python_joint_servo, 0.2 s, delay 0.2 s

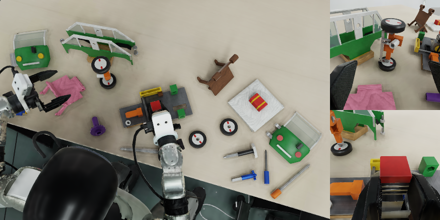R joints -8 -9 20 -26 5 35 12, 306 -1 64, 78 58 -26, 60 -80 1, 26. L joints 12 45 36 -7 -42 19 -60, 256 255 125, 78 -60 -16, -59 -80 9, 82. Camera 55 -128 928, 28 11 -95, 36 -93 0
right.servo_j([-0.147, -0.158, 0.355, -0.453, 0.084, 0.610, 0.215])
right.gripper.move(0.026)
left.servo_j([0.207, 0.783, 0.625, -0.115, -0.734, 0.324, -1.051])
left.gripper.move(0.082)

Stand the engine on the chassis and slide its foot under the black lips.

right.servo_j([-0.144, -0.163, 0.354, -0.446, 0.084, 0.605, 0.220])
right.gripper.move(0.000)
